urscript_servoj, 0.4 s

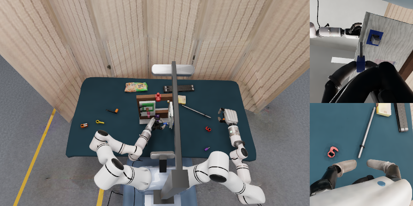R joints -21 -102 85 -100 162 3 76, 401 -412 179, 44 29 -85, 90 -17 41, 19, tips 14 96 116, 4 118 149, -8 78 94, -25 82 77, -43 76 77. L joints -50 -103 -15 -114 -146 -78 178, 349 -35 170, 14 -98 13, 96 10 -24, 12, tips 17 97 112, 43 109 138, 34 75 79, 51 74 70, 61 80 51. Camera -129 49 1255, 51 -2 -86, -2 -100 0
servoj([-0.3726, -1.7884, 1.4805, -1.7378, 2.8293, 0.0574, 1.3200]) # right
rq_move(208) # right
set_thumb([0.014, 0.096, 0.116]) # right
set_index([0.004, 0.118, 0.149]) # right
set_middle([-0.008, 0.078, 0.094]) # right
set_ring([-0.025, 0.082, 0.077]) # right
set_little([-0.043, 0.076, 0.077]) # right
servoj([-0.8780, -1.7974, -0.2659, -1.9859, -2.5508, -1.3593, 3.1075]) # left
rq_move(225) # left
set_thumb([0.017, 0.097, 0.112]) # left
set_index([0.043, 0.109, 0.138]) # left
set_middle([0.034, 0.075, 0.079]) # left
set_ring([0.051, 0.074, 0.070]) # left
set_little([0.061, 0.080, 0.051]) # left

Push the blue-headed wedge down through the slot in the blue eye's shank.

rq_move(197) # right
set_thumb([0.014, 0.096, 0.115]) # right
set_index([0.004, 0.117, 0.149]) # right
servoj([-0.9294, -1.8060, -0.2464, -1.9354, -2.4848, -1.4029, 3.1948]) # left
rq_move(255) # left
